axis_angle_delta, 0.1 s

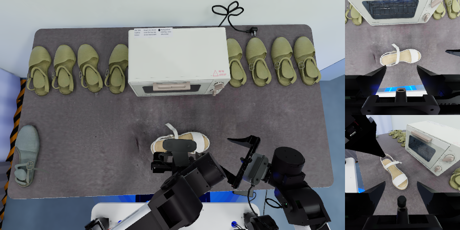R 277 -164 172, 43 68 -59, 84 -54 -2, 87. L 274 -19 205, 36 -4 -93, -6 -100 2, 87. Camera 298 14 761, 18 -1 -98, -3 -100 1

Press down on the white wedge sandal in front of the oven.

right position: 0.1 0.0 0.0; rotation: 0.07 -0.70 0.71 0.2; gripper: 8.8
left position: -0.2 1.0 0.0; rotation: 1.00 0.02 0.00 2.0; gripper: 8.8
